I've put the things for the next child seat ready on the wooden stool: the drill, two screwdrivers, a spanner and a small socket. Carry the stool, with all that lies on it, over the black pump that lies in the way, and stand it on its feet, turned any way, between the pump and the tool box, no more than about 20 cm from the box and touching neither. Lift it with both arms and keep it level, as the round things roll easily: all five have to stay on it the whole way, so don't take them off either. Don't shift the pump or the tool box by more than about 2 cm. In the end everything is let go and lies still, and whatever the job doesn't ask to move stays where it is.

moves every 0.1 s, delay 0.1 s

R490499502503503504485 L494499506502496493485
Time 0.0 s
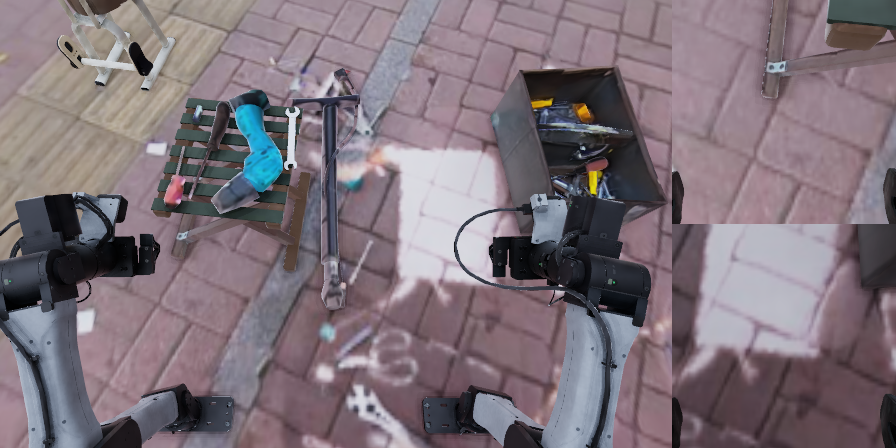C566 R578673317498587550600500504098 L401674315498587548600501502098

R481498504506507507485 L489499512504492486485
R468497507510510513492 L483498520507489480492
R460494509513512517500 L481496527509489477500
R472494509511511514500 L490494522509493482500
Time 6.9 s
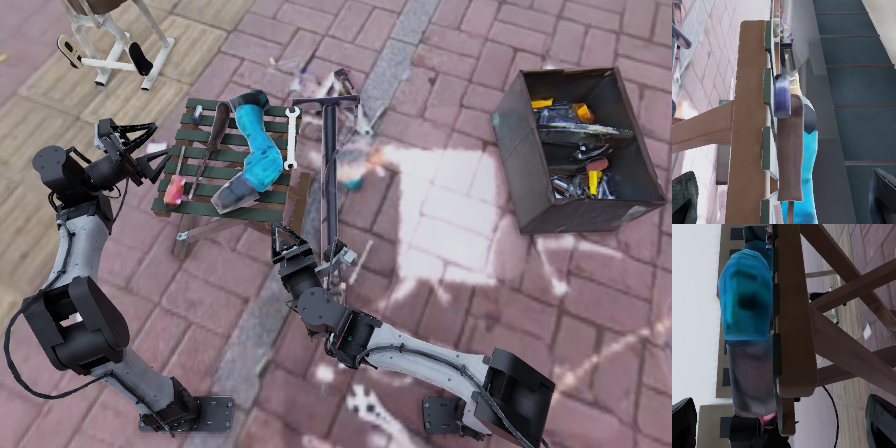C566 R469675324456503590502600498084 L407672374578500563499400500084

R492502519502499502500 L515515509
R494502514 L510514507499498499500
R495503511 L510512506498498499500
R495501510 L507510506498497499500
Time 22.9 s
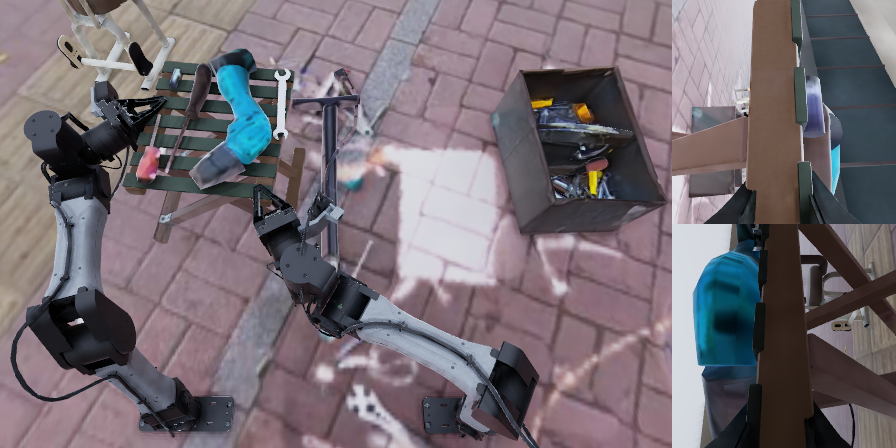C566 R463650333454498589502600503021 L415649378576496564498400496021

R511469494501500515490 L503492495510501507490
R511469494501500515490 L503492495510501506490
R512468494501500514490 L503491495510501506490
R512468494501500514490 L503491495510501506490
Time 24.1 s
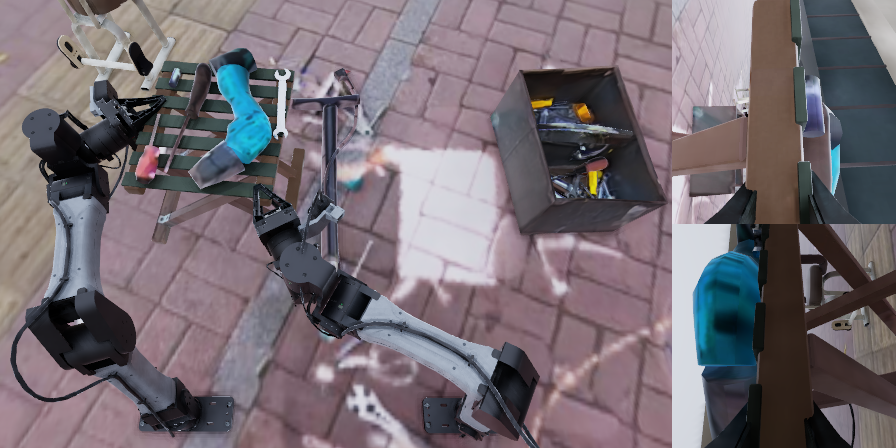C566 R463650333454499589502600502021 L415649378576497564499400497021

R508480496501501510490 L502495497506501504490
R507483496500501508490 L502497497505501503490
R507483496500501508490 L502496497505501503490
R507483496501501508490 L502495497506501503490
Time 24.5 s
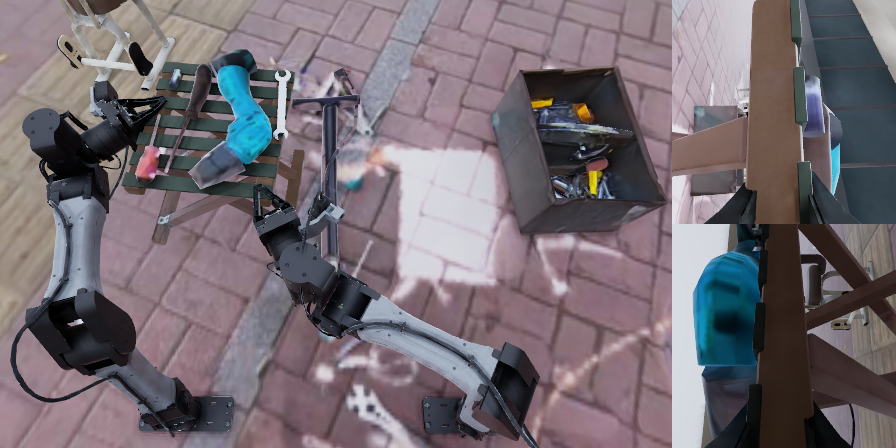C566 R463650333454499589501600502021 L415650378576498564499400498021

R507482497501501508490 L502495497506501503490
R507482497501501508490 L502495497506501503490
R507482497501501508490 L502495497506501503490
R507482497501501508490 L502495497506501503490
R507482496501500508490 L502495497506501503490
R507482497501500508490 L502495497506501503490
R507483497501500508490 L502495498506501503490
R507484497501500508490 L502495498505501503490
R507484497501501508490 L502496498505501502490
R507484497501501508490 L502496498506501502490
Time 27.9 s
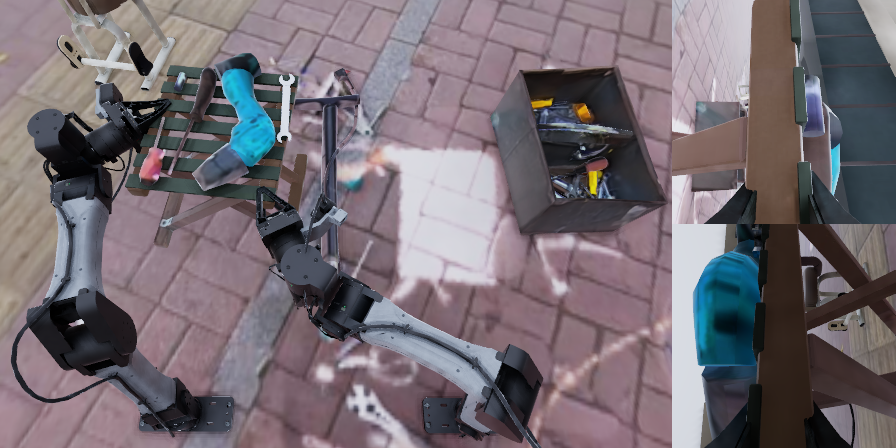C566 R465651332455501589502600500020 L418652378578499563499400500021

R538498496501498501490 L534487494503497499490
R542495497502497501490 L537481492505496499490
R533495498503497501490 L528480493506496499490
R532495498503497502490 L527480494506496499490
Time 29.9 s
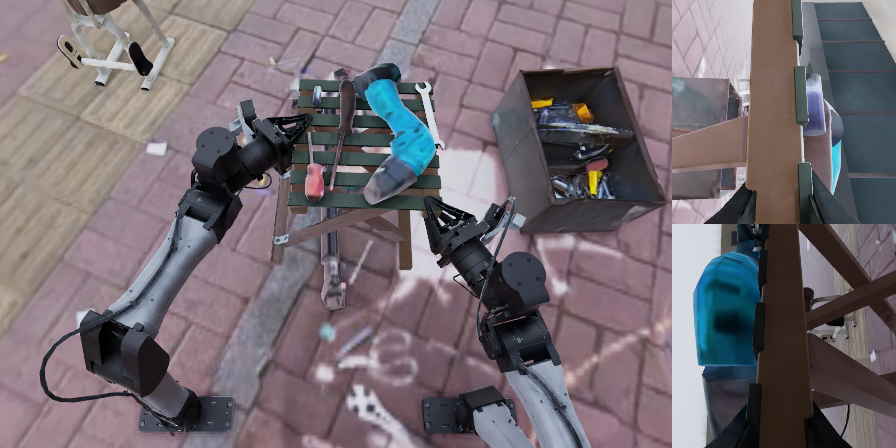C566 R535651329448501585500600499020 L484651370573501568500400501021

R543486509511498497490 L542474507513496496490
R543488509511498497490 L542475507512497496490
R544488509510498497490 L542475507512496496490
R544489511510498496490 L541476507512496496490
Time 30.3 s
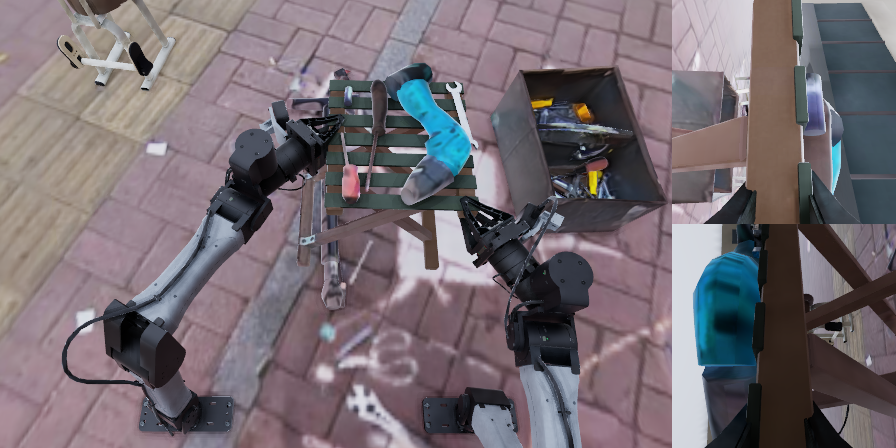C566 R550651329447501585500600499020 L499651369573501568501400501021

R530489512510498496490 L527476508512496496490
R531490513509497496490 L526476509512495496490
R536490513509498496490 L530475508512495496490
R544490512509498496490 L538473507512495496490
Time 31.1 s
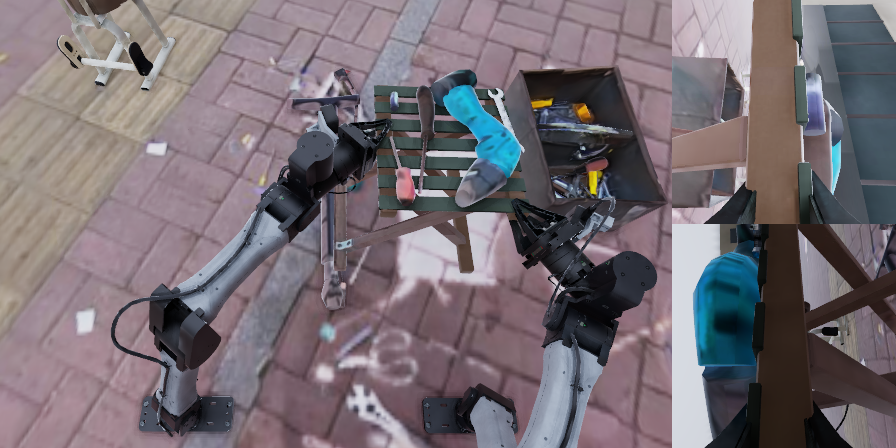C566 R572655330446501584497600496020 L520654370572505570504400504021

R536497509507498494490 L530479505513496494490
R531505508506498495490 L525489506512496494490
R529513508505498496490 L523496505512496495490
R529517508505499496490 L523498506512496495490
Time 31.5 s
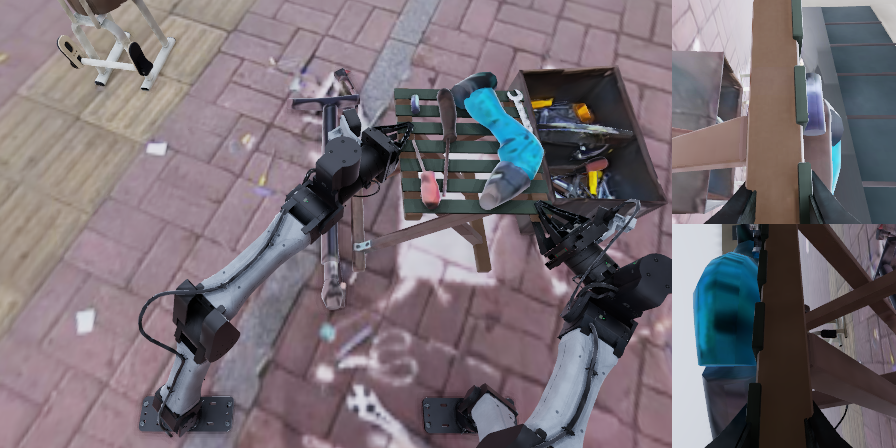C566 R582657331444500583497600498021 L529656369571504571503400502021

R526525506504499496490 L522508507511497496490
R520530505503500497490 L518515507510498497490
R515530506503500498490 L513517507509498497490
R511524506503499497490 L508511508509497497490
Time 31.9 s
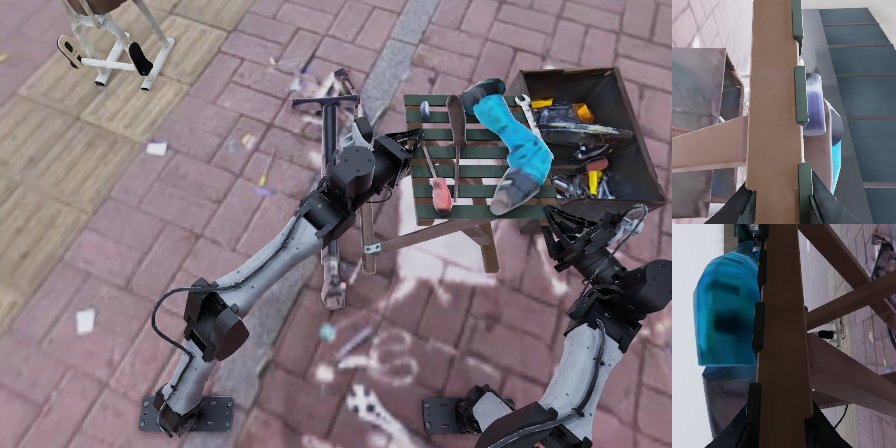C566 R587663331444499583497600499021 L534661369570503571503400501021

R510520506503499497490 L507509508509497496490
R508517505504500496490 L506508507509498496490
R507517504504500496490 L505508507509498496490
R507518504503500497490 L504510507508498497490
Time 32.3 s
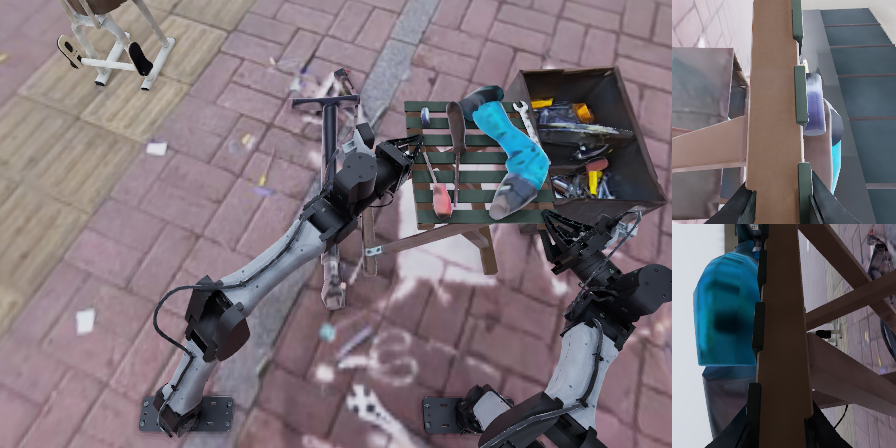C566 R588667331444499583497600499021 L535666369570503571503400501021

R506518505502500498490 L504510507507498497490
R506517505502500498490 L503510507507497498490
R506514505502500498490 L503506507507497498490
R505509504502500498490 L503503507506497498490
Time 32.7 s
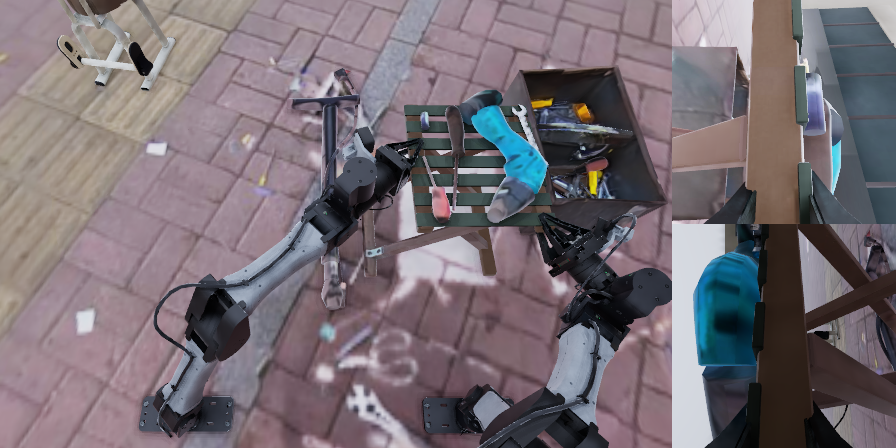C566 R588670331444499583497600500021 L536668369570503571503400501021

R505504504 L503500506504498498490
R505504504 L503500506504498498490
R505504504 L503500506504498498490
R505504504 L503500506504498498490
R505504504 L503500506504498498490
R505504504 L503499506505498498490
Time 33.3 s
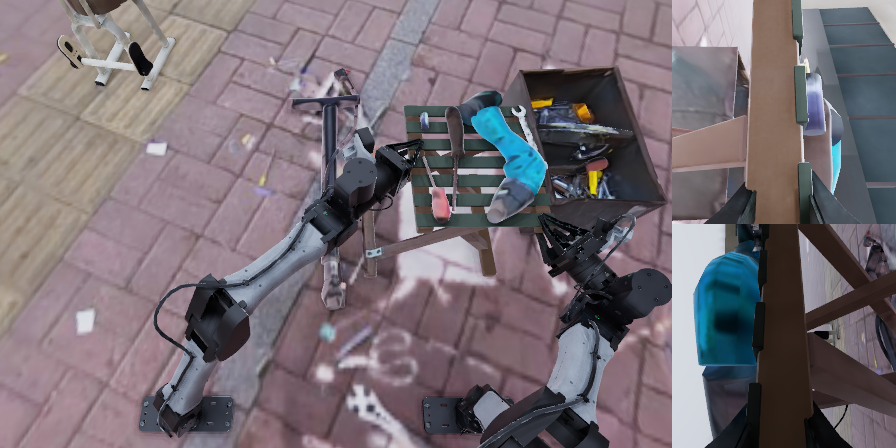C566 R589670331444499583497600499020 L536669369570503571503400501021

R504503503502500498490 L503498506505498498490
R503500502502500497490 L502495505505498497490
R502497500503501497490 L501492504506498497490
R501496500503501497490 L501491504506499497490
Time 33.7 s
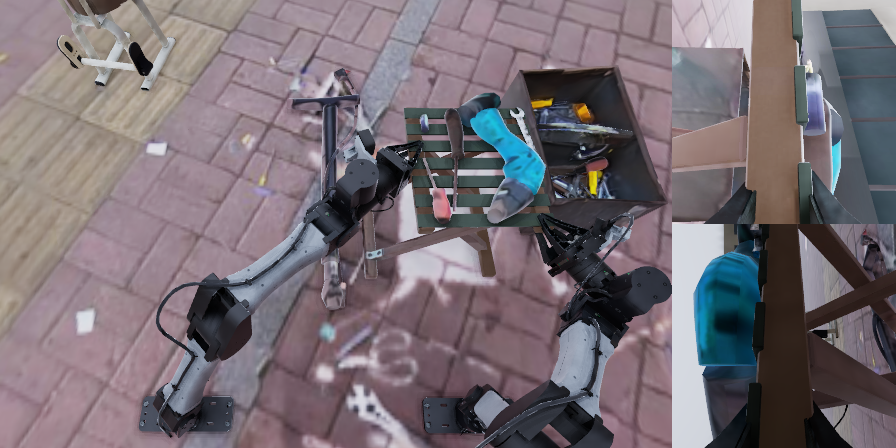C566 R589672332443499582496600499020 L536671369570504572504400502021

R501496500503501497490 L501491504506499497490
R501496500503501497490 L501491504506498497490
R501496500503501497490 L501491504506498497490
R501496500503501497490 L501491504506499497490
R501496500503501497490 L501491504506499497490
R501496500503501497490 L501491505506498497490
R501496500503501497490 L501491504506498497490
R498498499503500496490 L498495502506499496490
R495500497504500495490 L495499499507499495490
R493502496504500495490 L493502497507499495490
R491504495504500495490 L491504495507499495490
R490502495503500497490 L489501494506499497490
R491498494504500497490 L489495493506499497490
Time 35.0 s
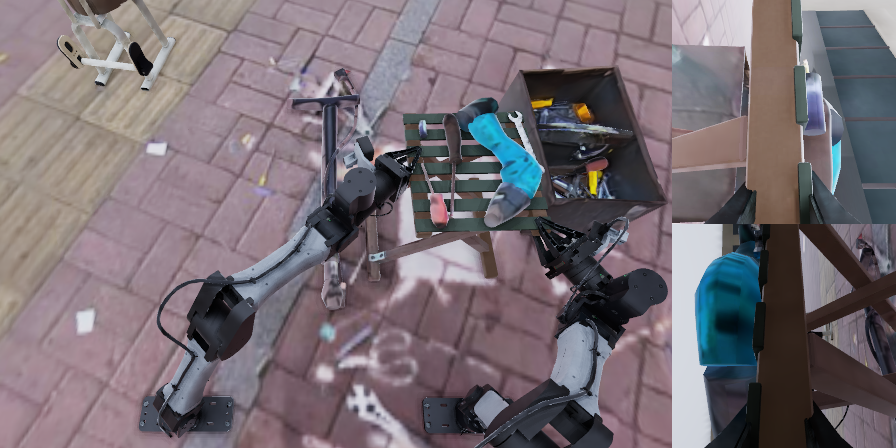C566 R589675331443500582500600500021 L536675369570500572500400500021

R492498495503500498490 L489494494506499498490
R493500496502500498490 L490495495505499499490
R494502497 L491498496504499500490
R495505498501500500490 L492501497503499501490
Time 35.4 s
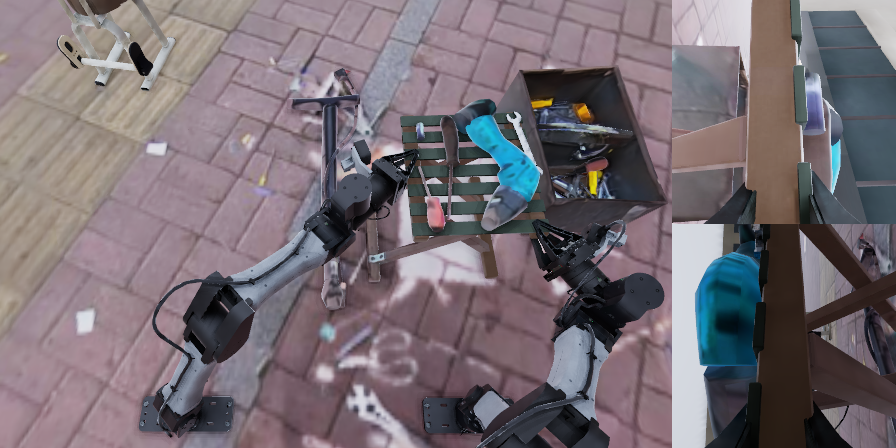C566 R588675330443499582501600502020 L535675368570497572498400498021

R496508499500500501490 L493504498503499502490
R496510499 L493507498502499503490
R496512500499500502490 L494509499502499503490
R496514500499500503490 L494511499501499504490
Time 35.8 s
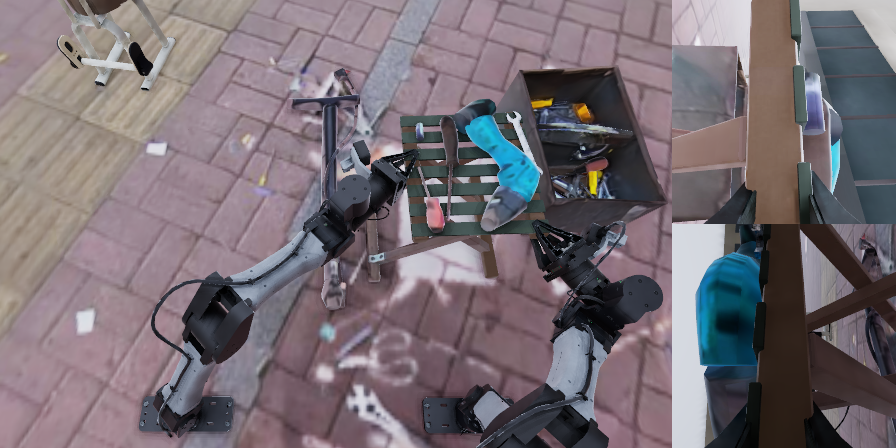C566 R588675330444499583502600503020 L535675367570496572498400497021

R496515500497500503490 L494515499499499504490
R496517500495500504490 L494520500496499505490
R496521501492500506490 L494530500492499507490
R497526501489499508490 L495541501489499508490
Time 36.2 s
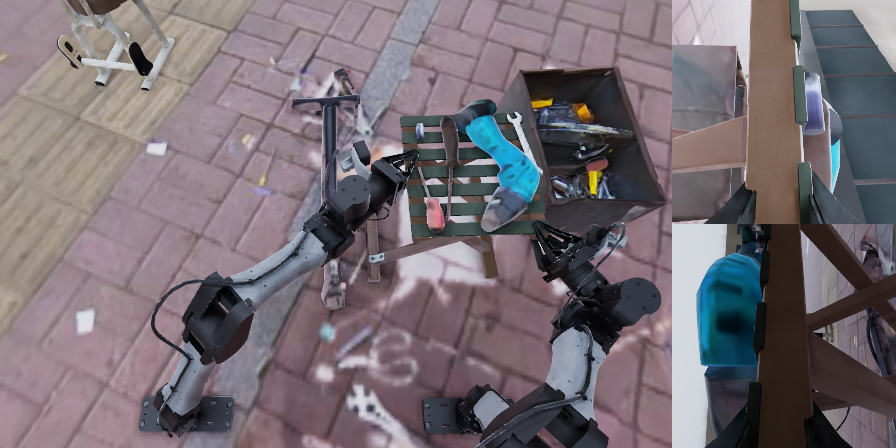C566 R588675329444498583501600503020 L535675367570496571498400497021

R497532502487499511490 L495553501486499511490
R497535502486499513490 L495562501484499512490
R497533502486499513490 L494562501484499512490
R496533502486499513490 L494561501484499512490
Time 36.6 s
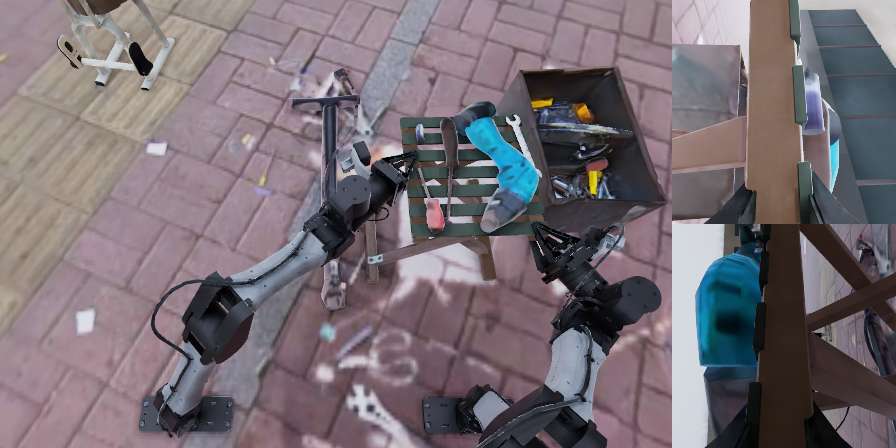C566 R588676329444499583500600501020 L535676367570497571498400498021

R497533502486499512490 L494561501485499512490
R497533502487499512490 L494561501485499512490
R497532502487499513490 L494561501484499512490
R496532502487499513490 L494561501485499512490
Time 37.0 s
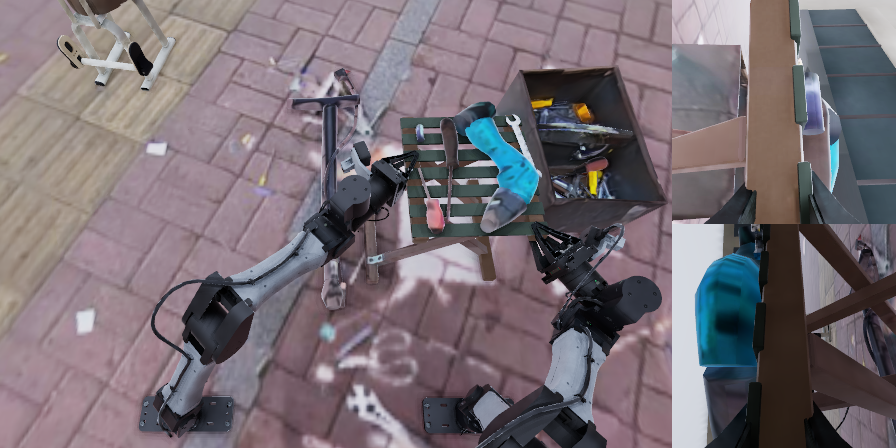C566 R588676329444499583501600501020 L535676367570498571498400498021

R496532502487499513490 L494561501485499512490
R496532502487499513490 L494561501484499512490
R497532502487499513490 L494561501484499512490
R497532502487499513490 L494561501485499512490
R497532502487499512490 L495561501485499512490
R496532502487499512490 L494561501485499512490
R497532502487499512490 L494561501485499512490
R497532501487499512490 L494561501485499512490
R497532502487499513490 L494561501485499512490
R496532502487499513490 L494561501485499512490
R497532502487499513490 L494561501485499512490
R497532502487499512490 L494561501485499512490
R497532502487499512490 L494561501485499512490
R497532502487499513490 L494561501485499512490
R497532502487499513490 L494561501485499512490
R497532502487499513490 L494561501485499512490
R497532502487499513490 L494561501485499512490
R496532502487499512490 L494561501485499512490
R497531501487499512490 L494561501484499512490
R497531501487499512490 L494560501485499512490
R497531501487499512490 L494561501485499512490
R497527501489499511490 L494552501487499510490
R497524501490499509490 L494545501488499509490
R497522501491499508490 L494540501490499508490
R497520501491499508490 L494536501491499507490
R497519501492499507490 L494532501491499506490
R497518501492499507490 L494530500492499506490
R496517501493499506490 L494527500493499505490
R497516501493499506490 L494524500493499505490
R497515501494499505490 L494521500494499504490
R497514501494499505490 L493519500494499504490
R497514501494499505490 L493519500494499504490
R497514501494499505490 L494519500494499504490
R497514501494499505490 L494519500494499504490
R497514501494499505490 L494519500494499504490
R497514501494499505490 L493519500494499504490
R497514501494499505490 L493519500494499504490
R497513501494499505490 L494519500494499504490
R497513501494499505490 L494519500494499504490
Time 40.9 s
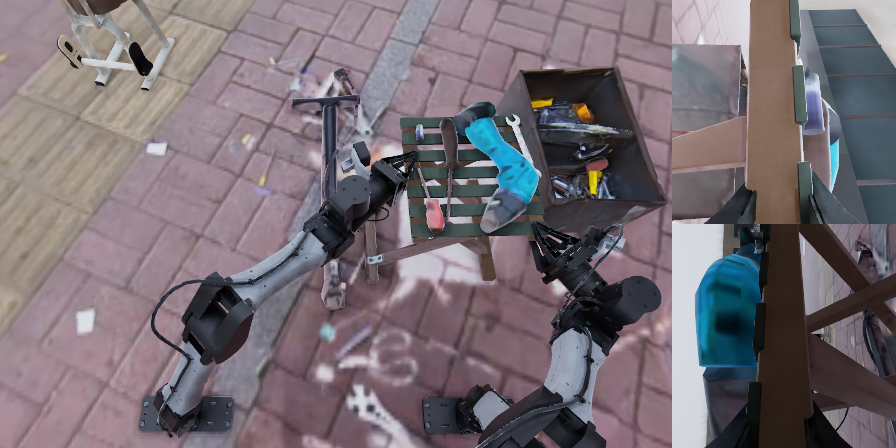C566 R588676329445500583501600501020 L535676367570498571498400498021

R497513501494499505490 L494519500495499504490
R497513501494498505490 L494519500494499504490
R497513501495498505490 L495519500494499504490
R497513501495498505490 L495519500495499504490
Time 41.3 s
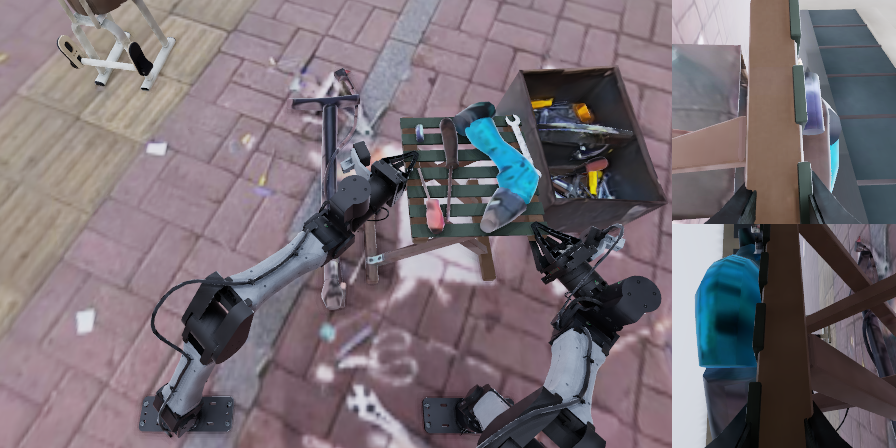C566 R588676329445500584501600501020 L535676367570498571498400498021

R497513501495498505490 L494519500495499504490
R499516501494499506490 L497534500492500507490
R500518500493500507490 L500546500489500509490
R501519500492500507490 L502556500487500511490
R501519500492500507490 L502556500487500511490
R501519500492500507490 L502555501487500510490
R501519500492500507490 L502555501488500510490
R501519500492500507490 L502555500488500510490
R501519500492500508490 L502555501487500510490
R501519500492500508490 L502555501488500510490
R501519500492500508490 L502555501488500510490
R501519500492500507490 L502555501488500510490
R501519500492500507490 L502555501487500510490
R501519500493500507490 L502555501487500510490
R501519500493500507490 L502554500488500510490
R501519500493500508490 L502554501488500510490
R501519500493500507490 L502554501488500510490
R501519500492500507490 L502554500488500510490
R501518500492499507490 L502554500488500510490
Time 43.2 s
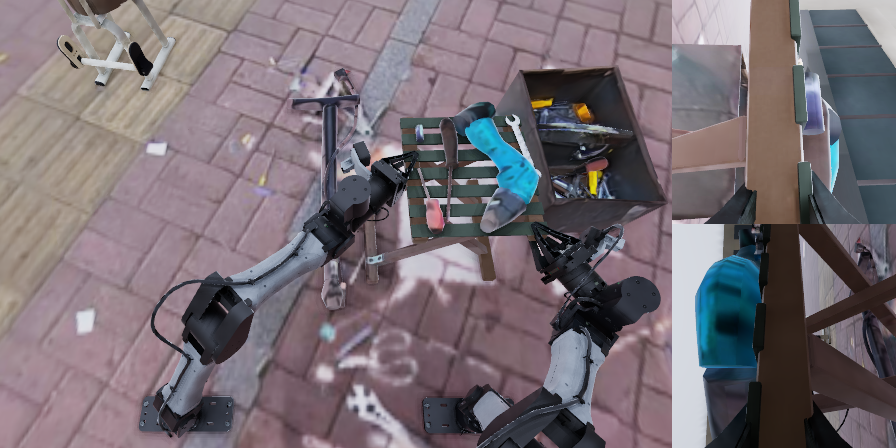C566 R588676329445500584501600501020 L535676367570498571499400498021

R501519500492499507490 L502554501488500510490
R501519500492499507490 L502554501488500510490
R501518500492499507490 L502554501488500510490
R501518500492499507490 L502554501488500510490
R501518500492499507490 L502554500488500510490
R501519500492499507490 L502554500488500510490
R501518500493499507490 L502554501488500510490
R501518500493499507490 L502554500488500510490
R501518500492499507490 L502554501488500510490
R501518500493499507490 L502554501488500510490
R501519500492499508490 L502554500488500510490
R501518500492499508490 L502554500488500510490
R501518500492499507490 L502554501488500510490
R501519500492499507490 L502554500488500510490
R501517500493499507490 L502546500490500509490
R501516500494499506490 L501539500491500508490
R501515500494499506490 L501535500493500507490
R501514500494499506490 L501531500494500506490
R501514500495499506490 L501528500494500505490
R501513500495499505490 L501525500495500505490
R501513500495499505490 L501522499496500504490
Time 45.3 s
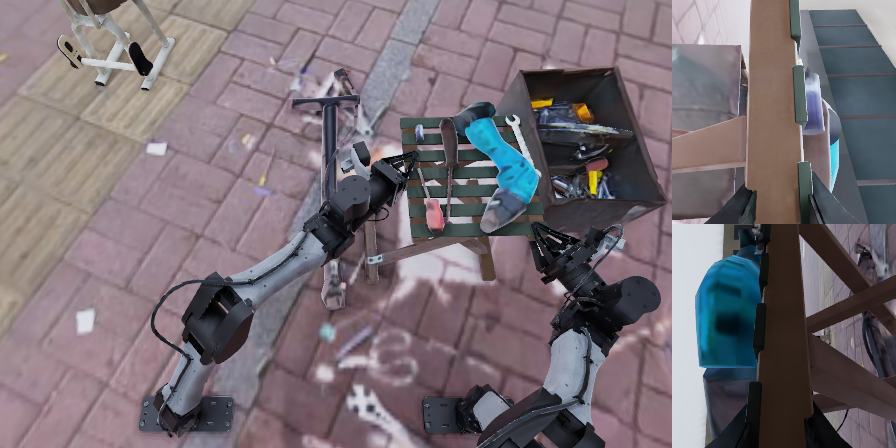C566 R588676329446500584501600501020 L535676367570498571498400498021

R501512500495499505490 L501519499496500504490
R501512500495499505490 L501516499497500503490
R501512500495499504490 L501516499497500503490
R501512500495499505490 L501516499497500503490
R501512500495499505490 L501516499497500503490
R501512500495499505490 L500516499497500503490
R501512500495499505490 L501516499497500503490
R501512500495499505490 L501516499497500503490
R501512500495499504490 L501516499497500503490
R501511500496499504490 L500516499497500503490
R501511500496499504490 L501516499497500503490
R501511500496499504490 L501516499497500503490
R501511500496499504490 L501516499497500503490
R501511500496499504490 L501516499497500503490
R501511500496499504490 L501516499497500503490
R501511500496499504490 L501516499497500503490
R500509500497500503540 L501515499497500503540
R500507499498500502540 L501514499498500503540
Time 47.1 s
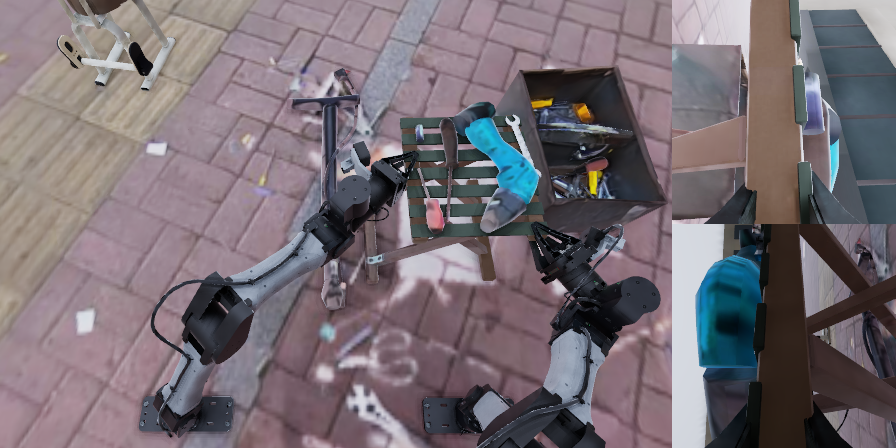C566 R588676329446499584502600502028 L535675367570497571498400497028

R501505499497500504540 L500519499495500503540
R502501498496501506539 L501531501491500505539
R503501497495502507531 L499534500490500505531
R504502495494502508512 L498542501488500507512
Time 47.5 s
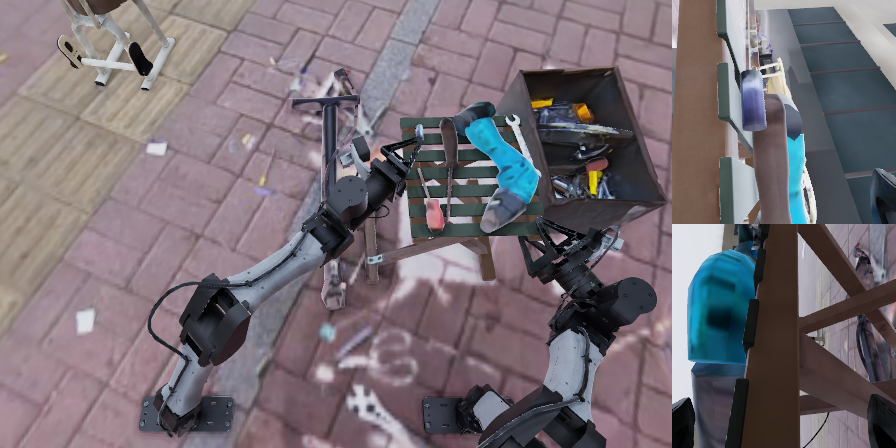C566 R587678329445499584506600505091 L534668366570488570494401489091

R507501490494505508500 L493547498486500508500
R509499485494507509500 L487546496486500508500
R513498478494510509500 L478541492486499507500
R515497476494511510500 L475539492486498507500
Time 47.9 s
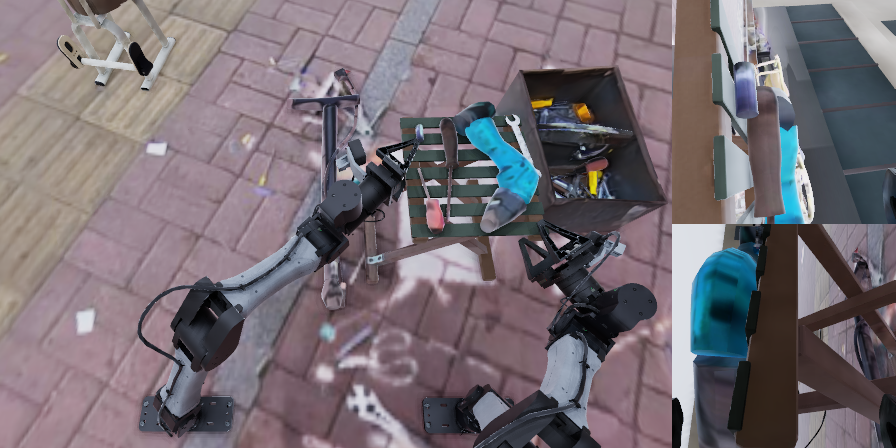C566 R588678327448499586508600506097 L531668362571488570495401489098

R513498479493509511500 L477537493487498506500
R510499483493507512500 L479534498487498506500
R508500486492506512500 L482538502486498506500
R507501487492505512500 L486557507482498510500
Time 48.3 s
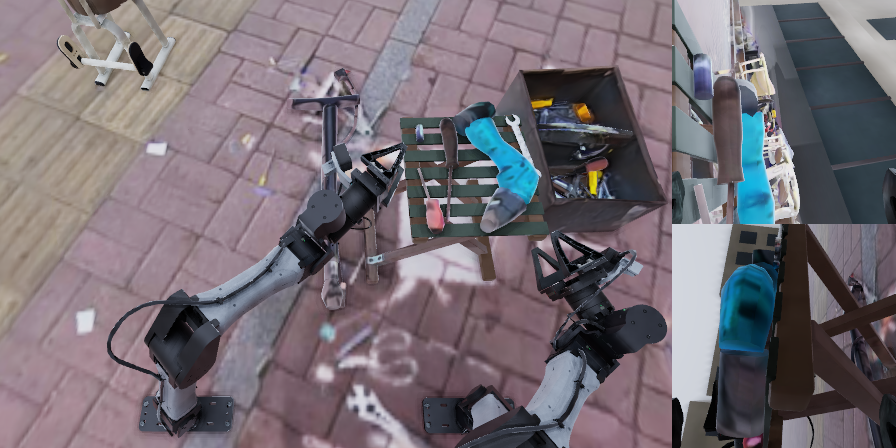C566 R592675321458499591510599506097 L524658355570481568489402483098

R505501490493503512500 L495577514479498514500
R503502494494501512500 L501587518477498516500
R501502496494500512500 L504588519477498516500
R501502496494500512500 L504587519477498516500
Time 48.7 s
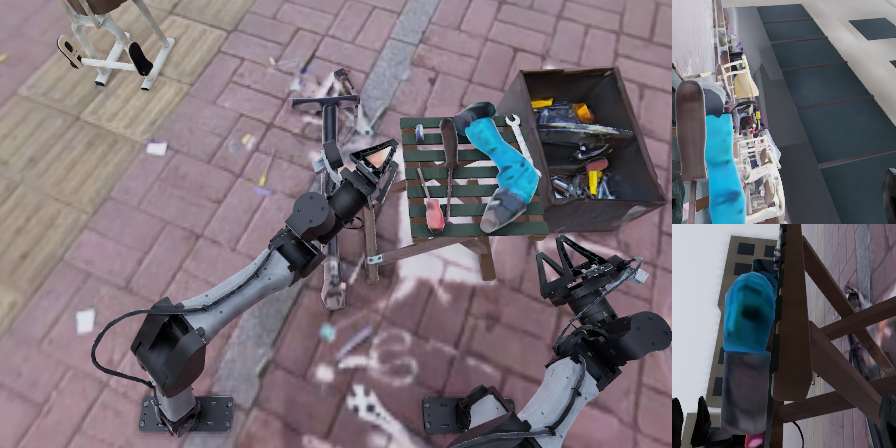C566 R593675319461500592510599505097 L521652353570476568486403480098

R501502497494500512500 L504587519477498515500
R501502497494500512500 L504586519477498515500
R501501496494500512500 L504586519477498515500
R501501496494500512500 L504585519477498515500
R501501496494500512500 L504585519477498515500
R501501497495500511500 L504585519477498515500
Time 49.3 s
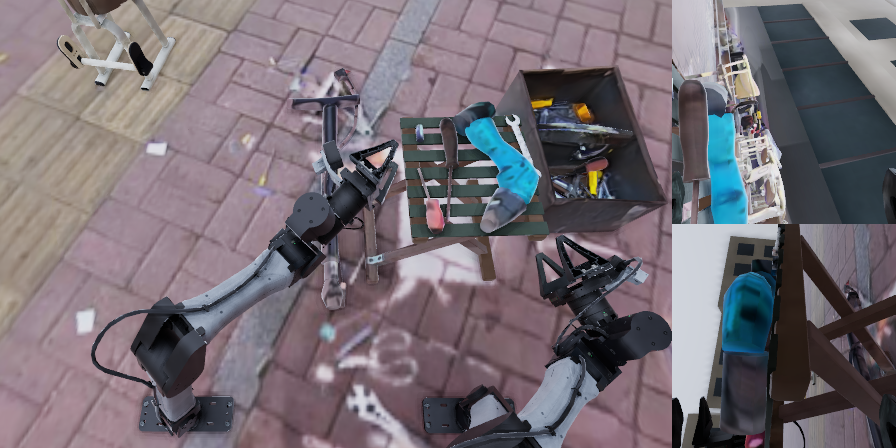C566 R593675319461500592509599504097 L521653353570477568487403480098

R501501497495500511500 L504585519477498515500
R501500497495500511500 L504585519477498515500
R501501497495500511500 L505581518478498515500
R500500500500500500500 L500500500500500500500
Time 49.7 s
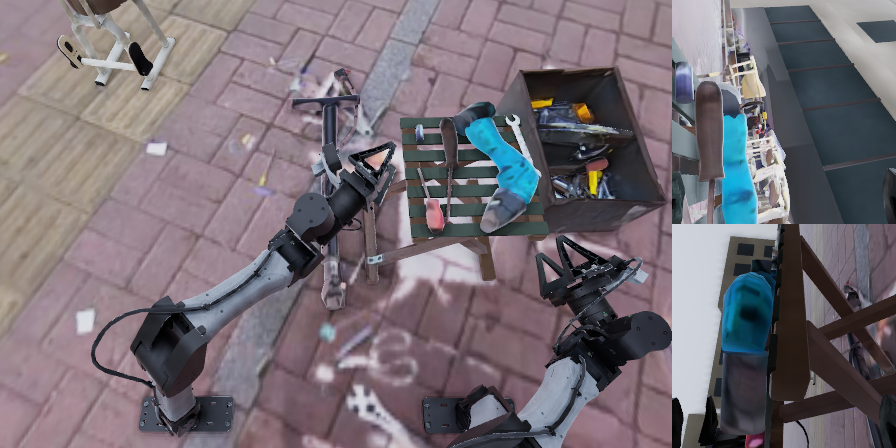C566 R593675319461500592509599504097 L520658354570481569488402484098

L500500500500500500500
L499494498
R502501499497500506500 L501505500498500503500
R501502499496500508500 L502510501496500504500
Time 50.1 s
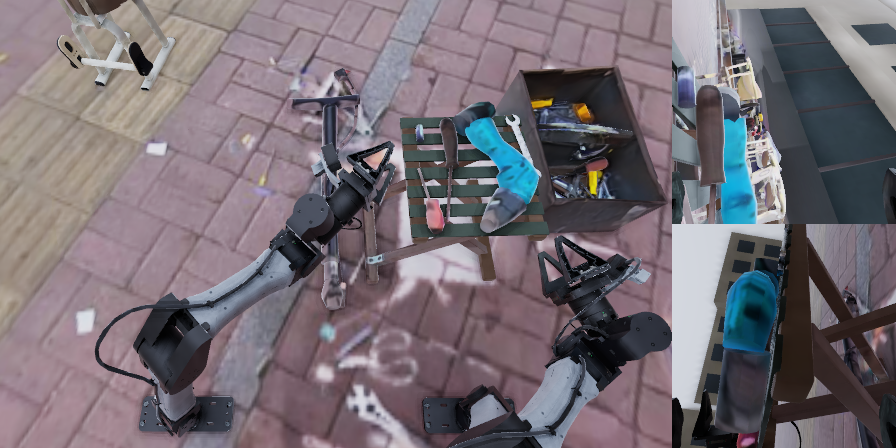C566 R593675319461499592516598508097 L520657355569477569485403482098

R501502499496500508500 L502512501495500505500
R501502499496500508500 L502514501495500506500
R501502499496500508500 L502515502494500506500
R501501499496500508500 L503515502494500506500
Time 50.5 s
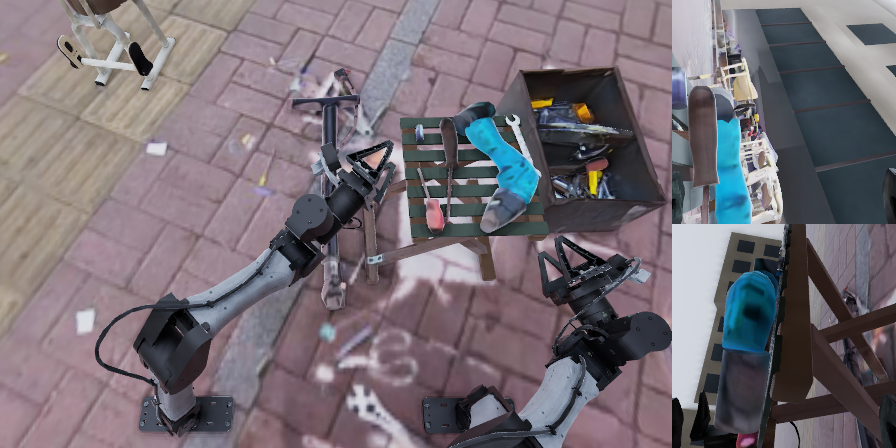C566 R594675319461499592516598507097 L520656355569475568484403481098

R501501499496500508500 L503515502494500506500
R501502499496500508500 L502515502494500506500
R501502499496500508500 L503515502494500506500
R501501499496500508500 L503515502494500506500
R501501499496500508500 L502515502494500506500
R501502499496500508500 L503515502494500506500
R501502499496500508500 L503515502494500506500
R501501499496500508500 L503515502494500506500
R501501499496500508500 L502515502494500506500
R501502499496500508500 L503515502494500506500
R501502499496500508500 L503515502494500506500
R501502499496500508500 L503515502494500506500
R501502499496500508500 L502515502494500506500
R501501499496500508500 L502515502494500506500
R501501499496500508500 L502513501495500505500
R501501499497500506500 L502512501495500505500
R500500499498500505500 L502511501495500505500
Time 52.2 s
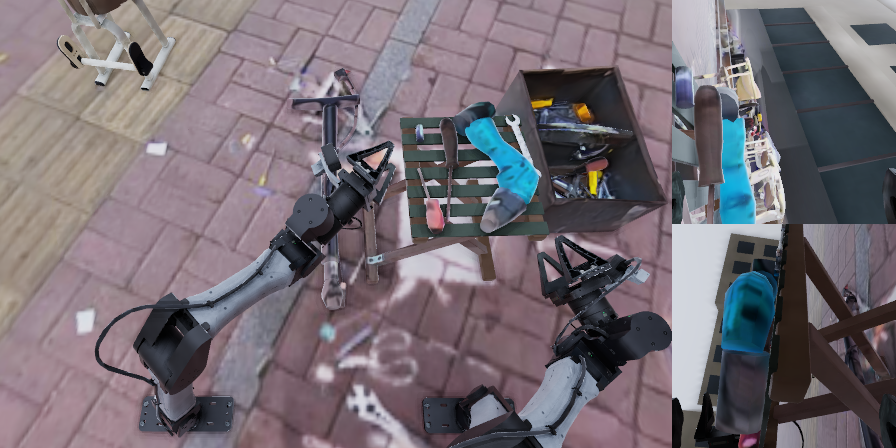C566 R594675319461500592514599506097 L520657355569477569485403482098

R500500499498500505500 L502511501496500505500
R500500499498500505500 L502511501496500505500
R500500499498500504500 L501510501496500504500
R500500499498500503500 L502510501496500504500
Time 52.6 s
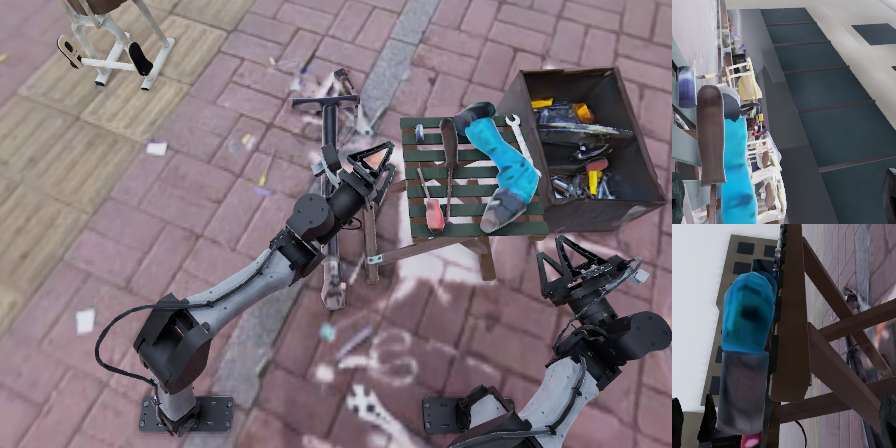C566 R594675319461500592512599506097 L520657355569478569486403483098

R500500499498500503500 L502510501496500504500
R500500499499500503500 L502510501496500504500
L501510501496500504500
R500498499 L501510501496500504500
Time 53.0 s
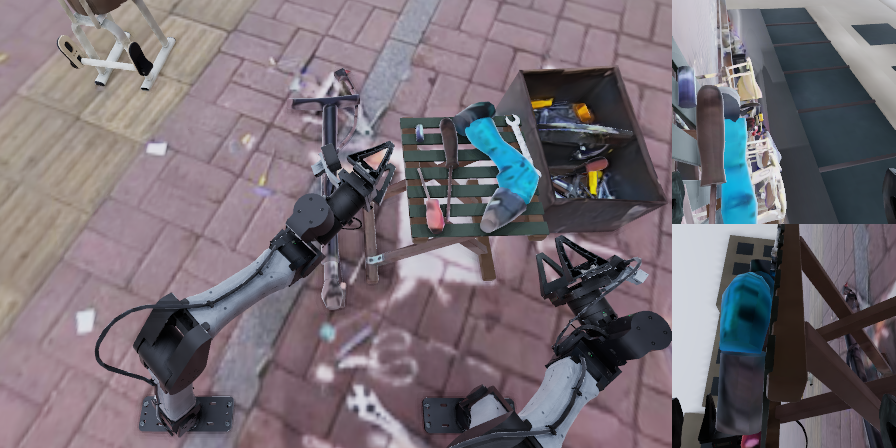C566 R594676319461500592511599505097 L520657355569478569486403483098

L501509501496500504500
L501508500497500504500
L501507500497500503500
L501507500497500503500
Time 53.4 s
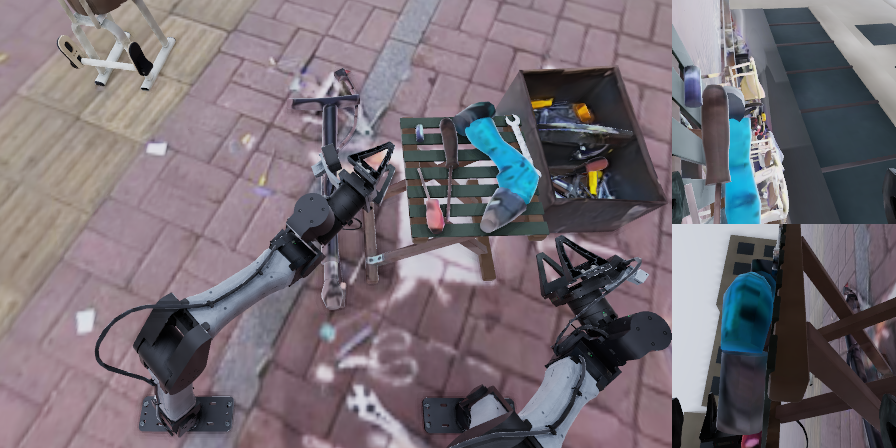C566 R594675319461500592512599505097 L520658355569479569487402484098

L501507500497500503500
L501507500497500503500
L501506500497500503500
L501507500497500503500
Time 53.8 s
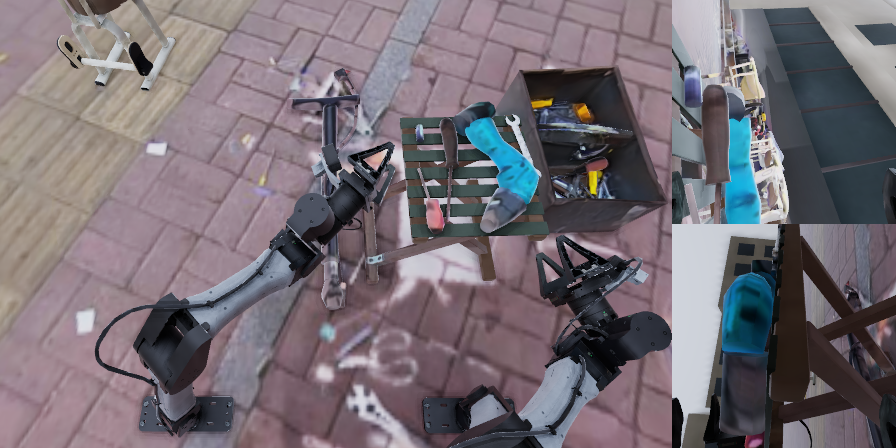C566 R594675319461500592509599504097 L520658355569479569487402484098

L501505500498500503500
L501503500
L500503500
L500502500
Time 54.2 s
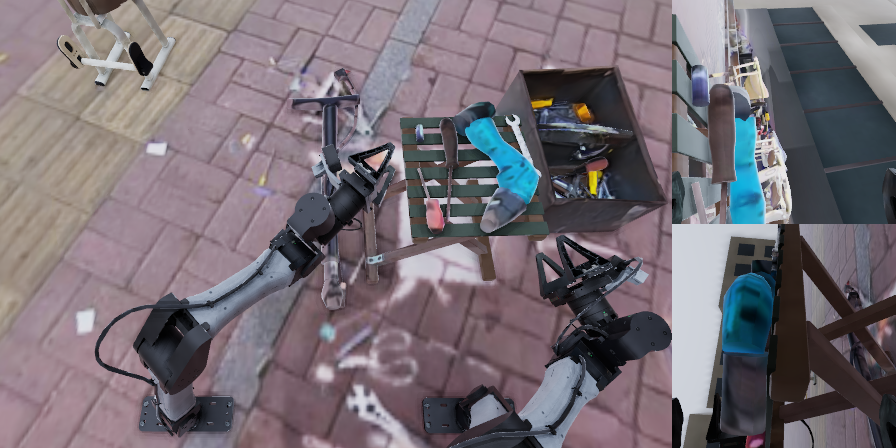C566 R594675319461500592509600504097 L520659355570481569488402485098

L500502500
L500502499
L500502500
L500502500
L500502500
L500502499
L500502499
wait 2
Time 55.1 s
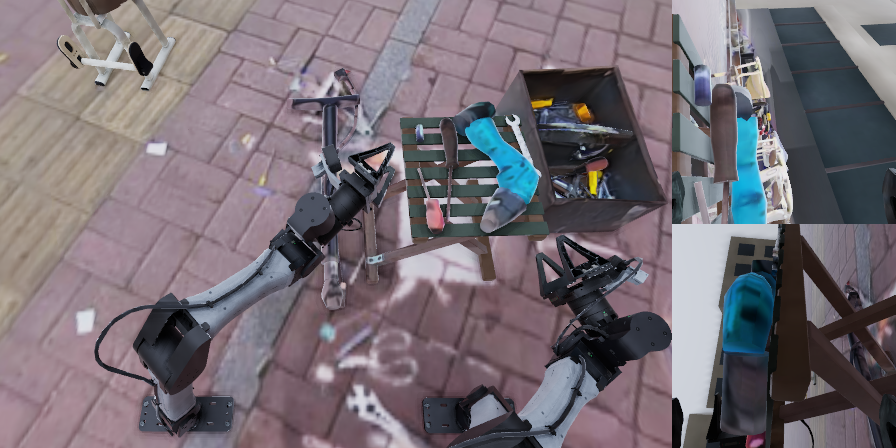C566 R593675319461500592509599504097 L520659355570481569488402485098

hold
hold
hold
hold
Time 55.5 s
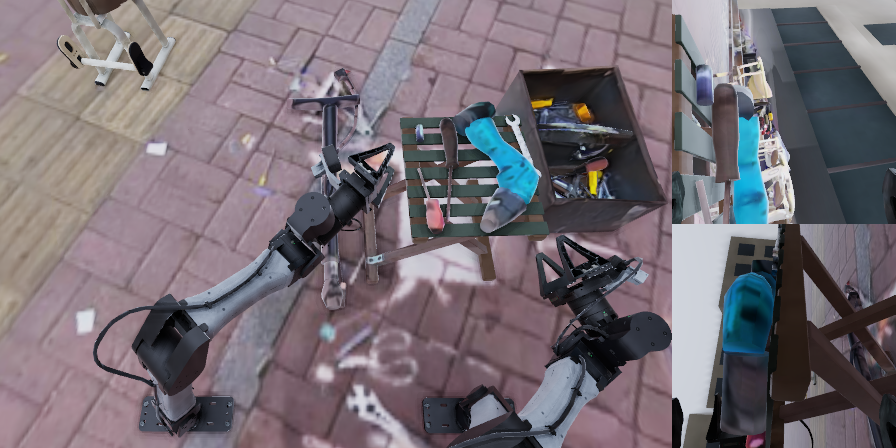C566 R593675319461500592509599504097 L520659355570482569489402486098

done
